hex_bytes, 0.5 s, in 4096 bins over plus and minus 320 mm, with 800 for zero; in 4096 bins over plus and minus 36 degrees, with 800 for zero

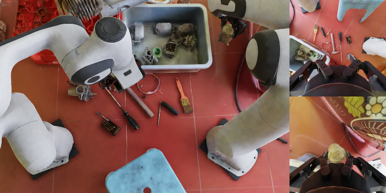R 384 1047 599, 11 97 -20, 55 -23 -80, 59. L -58 880 313, 1 100 0, -84 1 -55, 85. Camera 1185, 2 96 28, 100 -2 0

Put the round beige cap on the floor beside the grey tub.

8007DF9A780480D7EFB36800800800800800800003
